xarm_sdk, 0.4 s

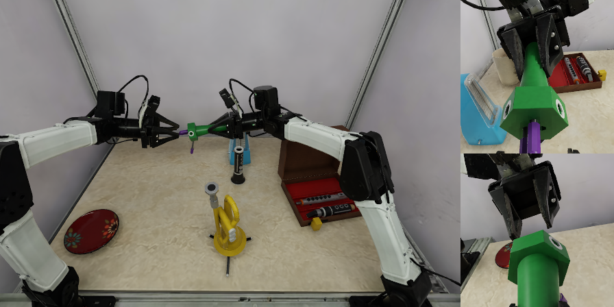R 410 62 277, -13 98 -12, 97 9 -24, 26. L 391 175 281, 15 -97 -18, -99 -14 -10, 35. Camera -170 7 659, 77 0 -64, 0 -100 0
right.set_servo_cartesian([410.5, 61.9, 277.2, -116.8, -74.5, 33.2])
right.set_gripper_position(236)
left.set_servo_cartesian([391.0, 175.3, 280.8, -151.4, -78.2, -110.2])
left.set_gripper_position(318)

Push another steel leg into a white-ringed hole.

right.set_servo_cartesian([410.3, 61.8, 277.2, -116.8, -74.5, 33.2])
right.set_gripper_position(142)
left.set_servo_cartesian([395.5, 160.2, 278.2, -151.6, -78.3, -109.7])
left.set_gripper_position(320)
